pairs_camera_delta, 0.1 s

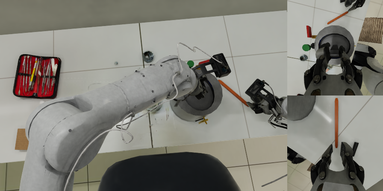R 453 25 972, -36 -11 93, 69 -70 18, 25. L 207 -31 812, 54 7 84, 32 91 -28, 25. Camera 993, 0 -26 -97

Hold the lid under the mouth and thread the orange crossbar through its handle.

R: position x=+0 y=+0 z=+0 grip=+1 | L: position x=+1 y=-2 z=-5 rotation rx=+1.5 ry=-1.0 rz=+1.4 grip=-25
